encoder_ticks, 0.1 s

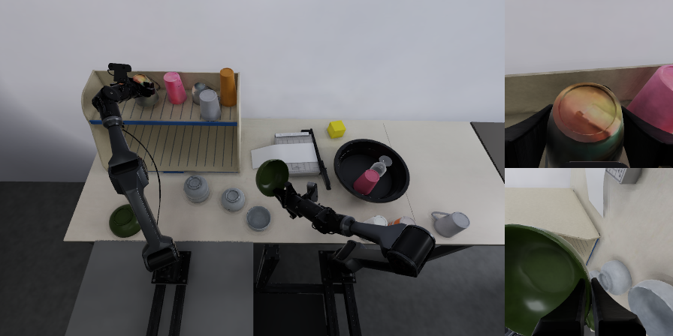R joints 47 71 -16 9 -24 88, 232 -81 162, 69 59 -43, -37 -22 -90, 6. L joints 26 136 -143 -40 52 45, 628 445 314, 87 -17 -47, -19 -98 0, 69. Camera -181 33 1017, 52 -2 -86, -1 -100 2
2580,2852,1865,2152,1778,3053,6,2339,3591,418,1592,2639,2555,69

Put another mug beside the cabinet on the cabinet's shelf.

2593,2876,1874,2149,1699,3075,0,2330,3619,396,1559,2634,2589,27
